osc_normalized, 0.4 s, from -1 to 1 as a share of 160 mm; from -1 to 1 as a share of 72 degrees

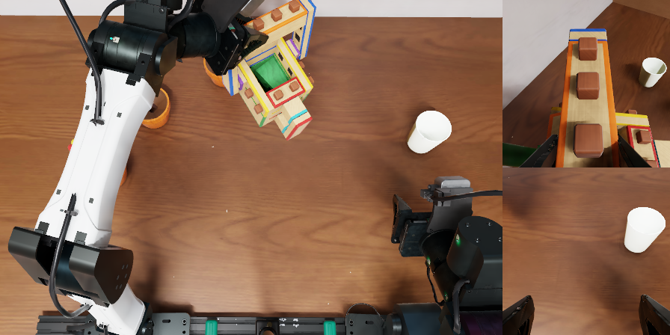R 209 -242 228, 83 4 -56, 4 -100 -1, 66. L 438 27 367, 44 -74 -51, -85 -52 2, 31. Camera 24 31 901, 34 0 -94, 0 -100 0

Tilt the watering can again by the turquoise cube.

[0.000, -0.002, 0.001, -0.004, 0.001, -0.003, -0.48, 0.000, 0.000, -0.004, 0.000, 0.001, 0.000, 1.00]
